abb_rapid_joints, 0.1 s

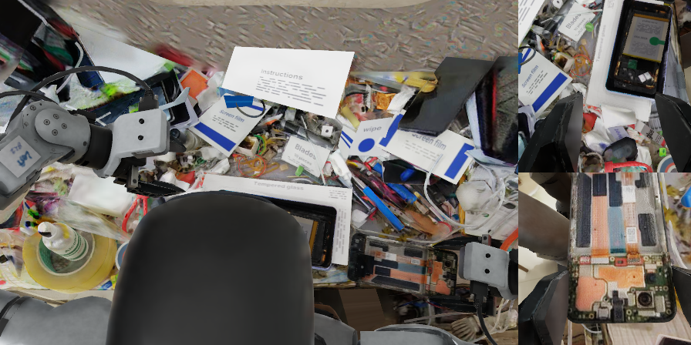R joints 2 -68 27 42 38 -53 75, 134 -275 11, 14 72 -68, 99 -16 3, 71. L joints -69 93 -60 -23 -59 22 -53, 236 98 149, 4 -73 -68, -100 -7 1, 53. Camera 9 -14 758, 35 1 -94, 3 -100 0
T_ROB_R: MoveAbsJ [1.6,-67.5,26.6,41.9,38.4,-52.7,74.7], vmax, fine, tool0;
T_ROB_R: g_MoveTo 70.9;
T_ROB_L: MoveAbsJ [-68.7,92.8,-60.1,-22.5,-58.5,21.9,-52.6], vmax, fine, tool0;
T_ROB_L: g_MoveTo 53.1;

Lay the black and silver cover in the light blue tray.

T_ROB_R: MoveAbsJ [0.4,-66.7,26.5,45.2,38.0,-53.7,75.8], vmax, fine, tool0;
T_ROB_R: g_MoveTo 29.6;
T_ROB_L: g_MoveTo 53.6;
